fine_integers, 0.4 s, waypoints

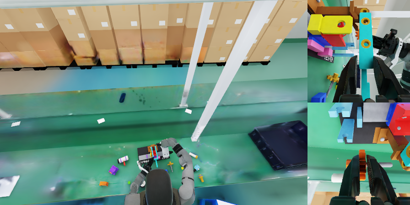R 368 -69 119, 31 4 -95, -11 99 1, 9. L 271 23 117, 79 -61 -1, 1 -1 100, 22. Camera -47 25 1129, 66 -4 -75, -7 -100 -1
36825,-6930,11889,-1543,28179,355,934,27120,2252,11691,14645,7175,7178,2193

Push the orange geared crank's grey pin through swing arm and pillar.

36838,-6940,11912,-1581,28203,415,0,28112,2341,11786,14629,7191,7126,0
